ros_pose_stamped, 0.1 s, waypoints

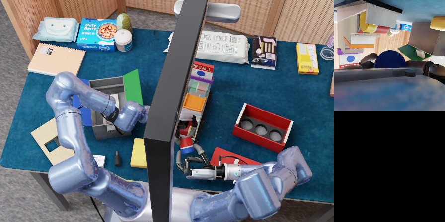R 261 -36 101, 86 50 -10, -51 85 -15, 46, tips -23 72 136, -29 136 135, -29 83 76, -47 87 73, -63 88 64. L 296 -19 120, -65 -36 -67, 71 -60 -38, 47, tips 33 76 136, 38 141 134, 36 85 76, 53 87 71, 71 91 66. Camera -339 -48 1463, 48 7 -87, 15 -99 0
right_pose: {position: {x: 0.2610, y: -0.0356, z: 0.1007}, orientation: {x: -0.246, y: 0.700, z: 0.122, w: 0.659}}
right_gripper: {position: 0.0461}
right_thumb: {thumb_x: -0.0231, thumb_y: 0.0723, thumb_z: 0.1357}
right_index: {index_x: -0.0289, index_y: 0.1364, index_z: 0.1350}
right_middle: {middle_x: -0.0293, middle_y: 0.0834, middle_z: 0.0764}
right_ring: {ring_x: -0.0472, ring_y: 0.0867, ring_z: 0.0731}
right_little: {little_x: -0.0635, little_y: 0.0880, little_z: 0.0643}
left_pose: {position: {x: 0.2960, y: -0.0192, z: 0.1199}, orientation: {x: -0.795, y: -0.450, z: 0.407, w: 0.006}}
left_gripper: {position: 0.0467}
left_thumb: {thumb_x: 0.0329, thumb_y: 0.0759, thumb_z: 0.1356}
left_index: {index_x: 0.0382, index_y: 0.1413, index_z: 0.1336}
left_middle: {middle_x: 0.0358, middle_y: 0.0846, middle_z: 0.0763}
left_ring: {ring_x: 0.0530, ring_y: 0.0869, ring_z: 0.0713}
left_little: {little_x: 0.0705, little_y: 0.0910, little_z: 0.0657}

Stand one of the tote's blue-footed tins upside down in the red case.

right_pose: {position: {x: 0.2611, y: -0.0359, z: 0.1014}, orientation: {x: -0.244, y: 0.700, z: 0.123, w: 0.660}}
right_gripper: {position: 0.0205}
right_middle: {middle_x: -0.0293, middle_y: 0.0834, middle_z: 0.0763}
right_ring: {ring_x: -0.0471, ring_y: 0.0867, ring_z: 0.0730}
left_pose: {position: {x: 0.2956, y: -0.0192, z: 0.1199}, orientation: {x: -0.797, y: -0.452, z: 0.401, w: 0.005}}
left_gripper: {position: 0.0640}
left_thumb: {thumb_x: 0.0330, thumb_y: 0.0757, thumb_z: 0.1357}
left_index: {index_x: 0.0382, index_y: 0.1408, index_z: 0.1336}
